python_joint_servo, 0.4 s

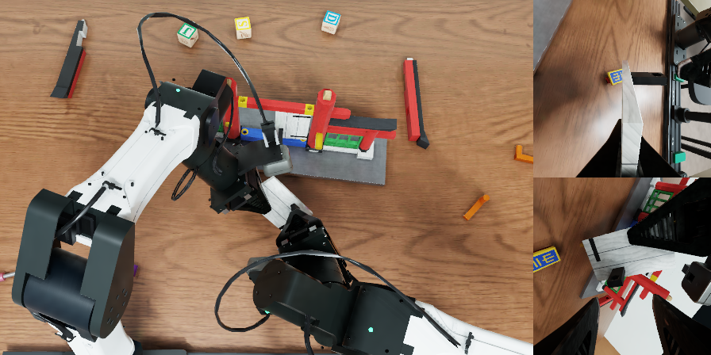R joints 70 68 44 -32 43 -66, 206 -26 172, 78 14 -61, 50 47 73, 51. L joints -21 107 77 -69 45 56, 250 33 130, -33 -62 -71, -86 -11 51, 6. Camera 31 37 885, 33 -1 -94, 1 -100 1
right.servo_j([1.222, 1.185, 0.774, -0.558, 0.745, -1.151])
right.gripper.move(0.051)
left.servo_j([-0.373, 1.860, 1.343, -1.200, 0.786, 0.982])
left.gripper.move(0.006)

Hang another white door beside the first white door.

right.servo_j([1.310, 1.223, 0.686, -0.457, 0.916, -1.256])
left.gripper.move(0.000)
